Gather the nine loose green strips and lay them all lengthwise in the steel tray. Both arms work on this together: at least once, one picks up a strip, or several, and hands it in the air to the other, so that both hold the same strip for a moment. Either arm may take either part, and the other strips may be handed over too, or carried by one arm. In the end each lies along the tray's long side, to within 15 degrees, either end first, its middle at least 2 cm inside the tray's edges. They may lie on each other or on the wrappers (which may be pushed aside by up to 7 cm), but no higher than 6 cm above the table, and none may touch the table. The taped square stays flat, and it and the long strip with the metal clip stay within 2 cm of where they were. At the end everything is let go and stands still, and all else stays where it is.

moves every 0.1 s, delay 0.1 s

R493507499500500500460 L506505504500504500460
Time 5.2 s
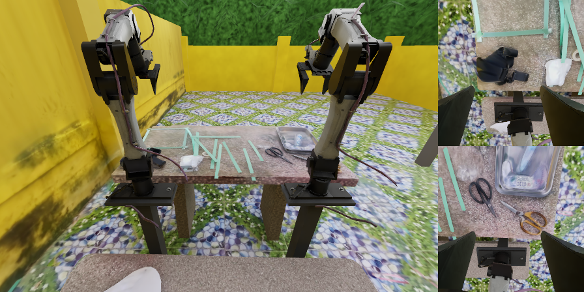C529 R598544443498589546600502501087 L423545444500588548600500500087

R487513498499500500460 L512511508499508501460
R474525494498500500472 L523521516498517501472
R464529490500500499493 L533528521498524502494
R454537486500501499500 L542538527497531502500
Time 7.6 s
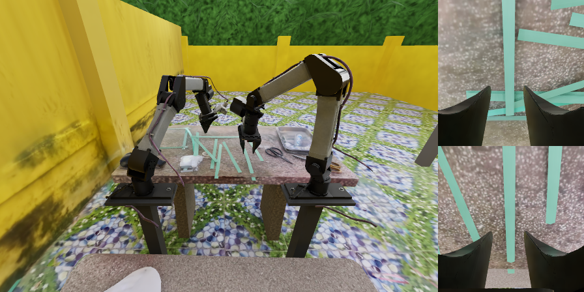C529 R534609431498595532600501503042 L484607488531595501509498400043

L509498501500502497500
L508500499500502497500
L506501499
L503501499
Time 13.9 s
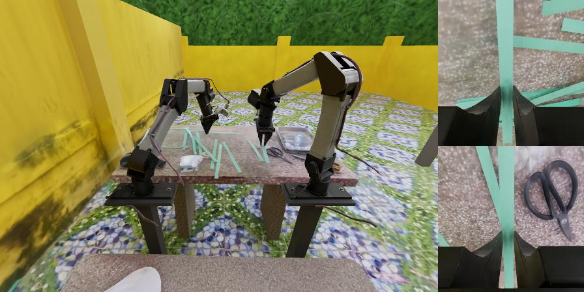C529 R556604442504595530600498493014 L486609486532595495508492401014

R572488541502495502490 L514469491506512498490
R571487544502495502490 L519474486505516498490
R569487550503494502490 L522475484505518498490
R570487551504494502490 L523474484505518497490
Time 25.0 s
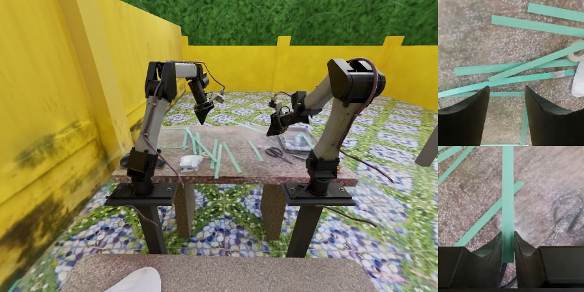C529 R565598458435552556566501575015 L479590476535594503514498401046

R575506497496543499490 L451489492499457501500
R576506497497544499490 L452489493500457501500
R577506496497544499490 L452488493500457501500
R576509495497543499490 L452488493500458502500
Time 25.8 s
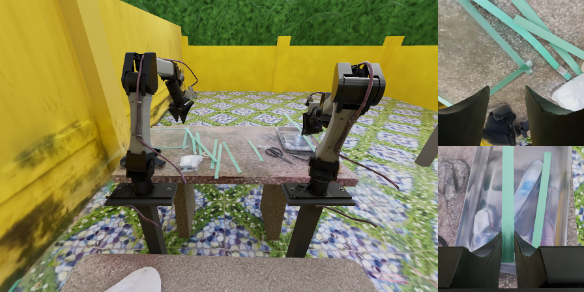C529 R610598460498553585600500502015 L450588474521595525583497445046

R525532488496511501490 L454490494502460502500
R514523490497506500490 L461491494502465502500
R506515490497503500490 L466491493502469503500
R503509491498502500490 L474491494502477503500
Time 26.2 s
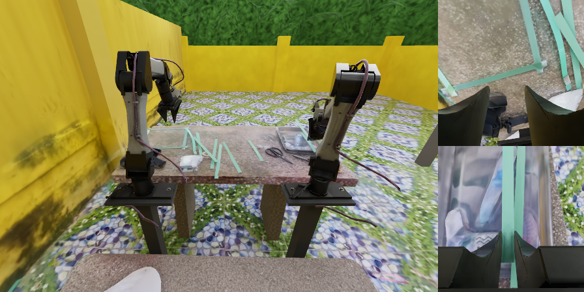C529 R618605459506555583600501491015 L437587474509595530598497480046

R503507492 L479491494502482503500
R502507492498502500515 L485491495503488503500
R501507492498502500515 L490491495503493503500
R501506494499502500513 L493491495503496503500
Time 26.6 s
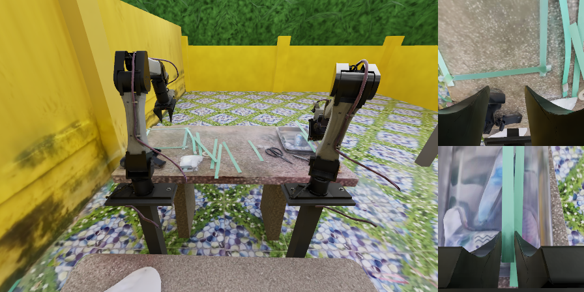C529 R618606458507555583600502491022 L433587473504595530600497496046

R502503496 L493491495503497503500
R502500498 L493492495502498503500
L493492495502498503500
L494493496502498502500
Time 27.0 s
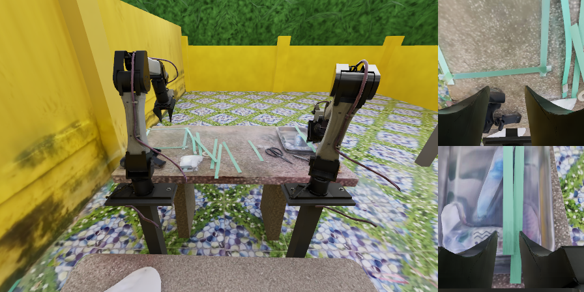C529 R618607457507556582599502490029 L432587473503595531600497498046

L496496497
R500498501 L497499499
R500498501
hold
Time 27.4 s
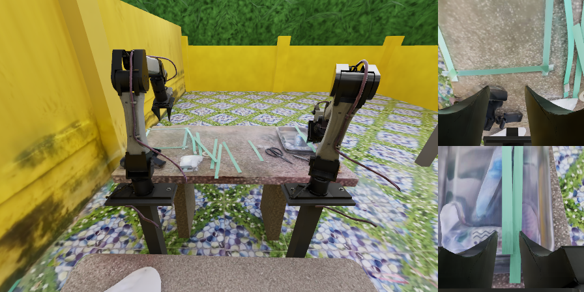C529 R618608457508556582599502490029 L431585472501594533600499499046

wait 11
R499491506
R498482513499499500500
R476479508497496499500
R453475505497493497500
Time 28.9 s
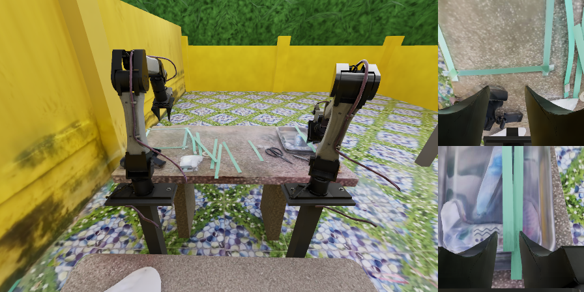C529 R617607456507560580599502489029 L431585472501594533600499499046

R432480500496491496509
R426486499494492496509
R425492500492494497506
R427491503492496496500
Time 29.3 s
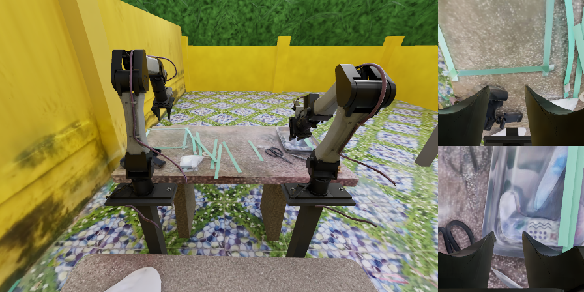C529 R592604454496566575600500506037 L431585472501594533600499500046

R428488507493497496500
R426491508492497497500
R425495506492497497500
R423495506492497497500
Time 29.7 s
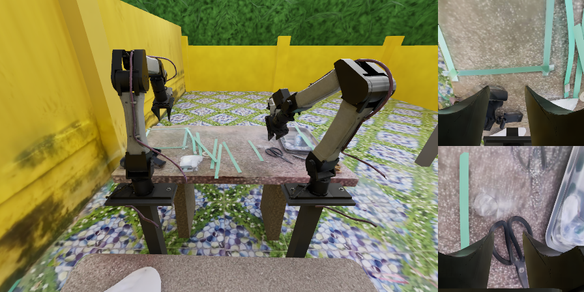C529 R564602454489575566598497520038 L431585472501594533600499500046

R420495506492497498500
R418495507492496498500
R417496506492495498500
R415497505492494499500
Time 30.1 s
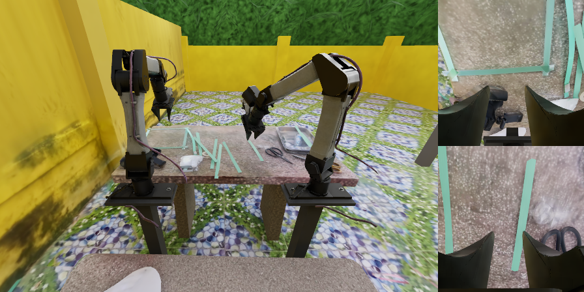C529 R537601454486582555595496529038 L431585472501595533600499500046

R414498504492493499500
R413499502491493499500
R414502501491492499500
R415505499491492500500
